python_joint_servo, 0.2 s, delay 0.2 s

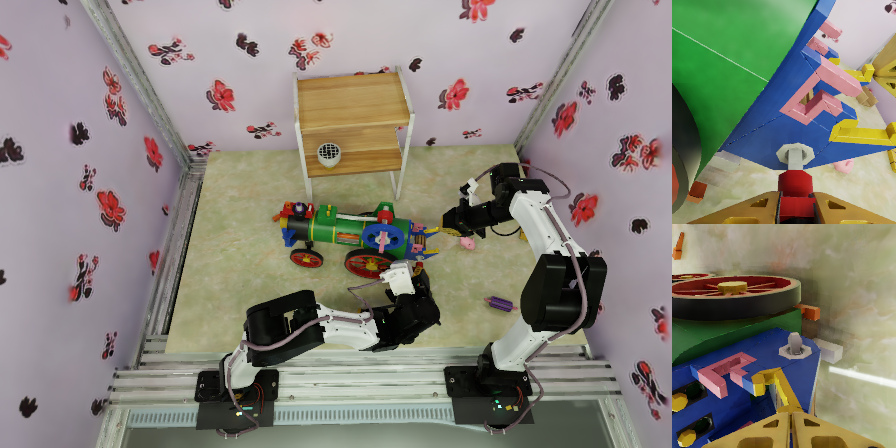R joints -5 98 81 -64 -43 8, 345 -221 165, 15 67 -72, -12 -71 -69, 0. L joints -79 116 65 28 -56 -55, 242 -143 127, 92 -32 -24, -14 -82 55, 13. Camera -129 44 961, 53 1 -85, -1 -100 -2
right.servo_j([-0.085, 1.716, 1.407, -1.124, -0.754, 0.146])
right.gripper.move(0.000)
left.servo_j([-1.377, 2.030, 1.127, 0.489, -0.973, -0.952])
left.gripper.move(0.013)

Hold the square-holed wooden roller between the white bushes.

right.servo_j([-0.085, 1.716, 1.406, -1.126, -0.754, 0.146])
left.servo_j([-1.383, 2.014, 1.117, 0.466, -0.984, -0.942])
left.gripper.move(0.000)
